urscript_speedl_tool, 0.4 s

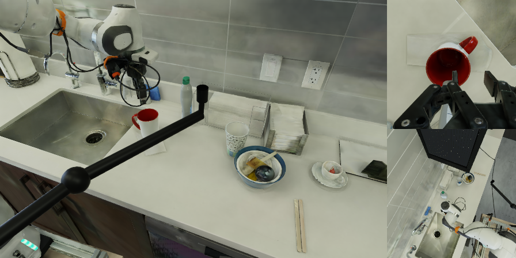R -214 555 834, 1 100 -2, -41 2 91, 41. Camera 722, -1 65 76, 100 1 0

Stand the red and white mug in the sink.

speedl(in_tool([-0.001, 0.000, 0.001, 0.00, -0.01, 0.01]), a=5)
rq_move(129)
